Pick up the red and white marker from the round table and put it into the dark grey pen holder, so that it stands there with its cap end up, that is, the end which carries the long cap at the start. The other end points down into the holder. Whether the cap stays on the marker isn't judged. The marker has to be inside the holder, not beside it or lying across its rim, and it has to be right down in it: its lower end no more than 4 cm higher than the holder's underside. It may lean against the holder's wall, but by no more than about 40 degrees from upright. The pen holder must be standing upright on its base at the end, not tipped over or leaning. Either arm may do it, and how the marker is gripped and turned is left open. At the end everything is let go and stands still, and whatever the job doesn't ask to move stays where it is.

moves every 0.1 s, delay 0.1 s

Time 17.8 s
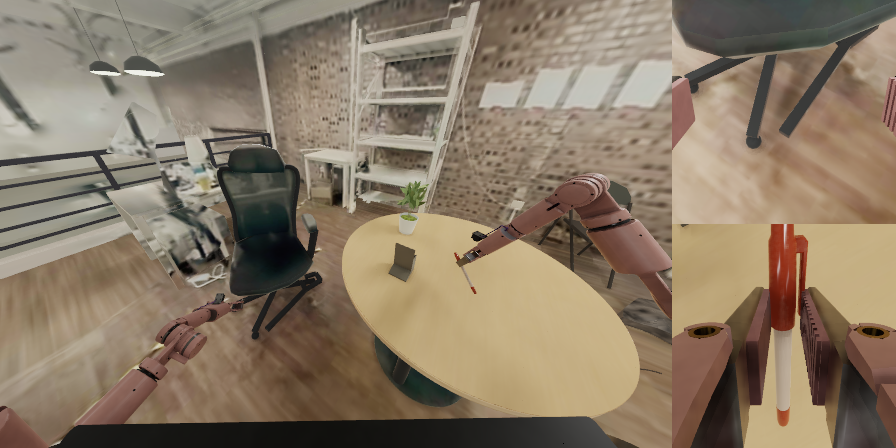C532 R612617374482591537589499546014e663578305 L390684383497565576600502502081e388632254 E500530

R493494510504497503490
R493494510504496503490
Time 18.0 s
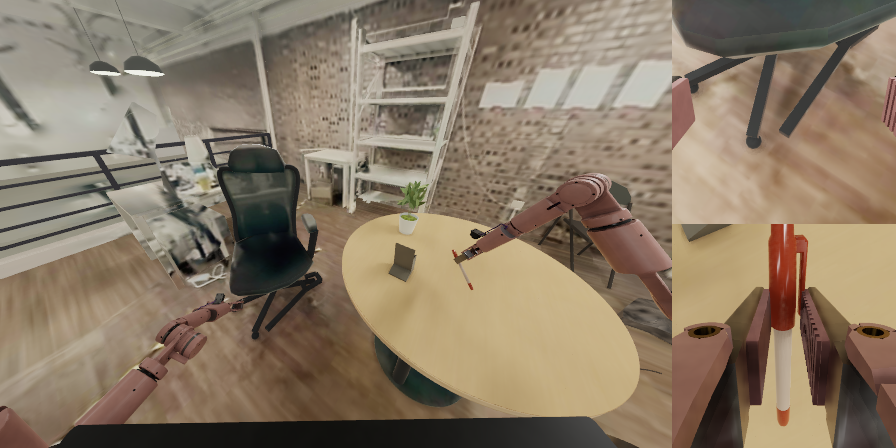C532 R610616376479589540587499549014e663578305 L390684383497565576600502502081e388632254 E500530

R493493510504496502490
R493493509504497502490
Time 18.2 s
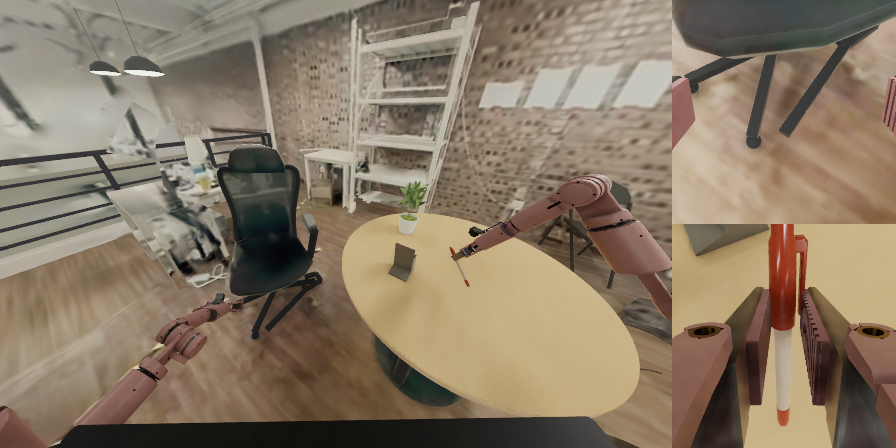C532 R609615379476588542586499551014e663579305 L390684383497565576600502502081e388632254 E500530

R492493510504496503490
R493493510504496503490
